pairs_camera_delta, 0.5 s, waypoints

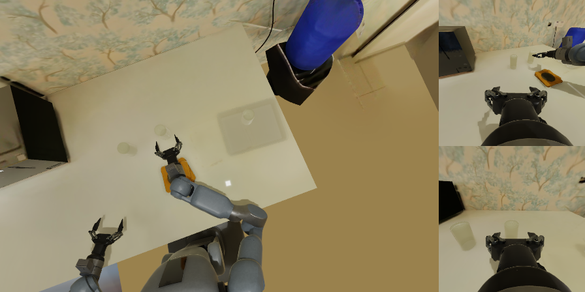R -277 -41 1182, -35 -78 51, 92 -39 4, 96. L -507 341 1084, 5 -72 69, 100 4 -3, 103. Camera 1273, 0 -13 -99

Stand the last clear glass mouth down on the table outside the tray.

R: position x=+186 y=+0 z=-20 rotation rx=+0.0 ry=+1.3 rz=+12.9 grip=-1
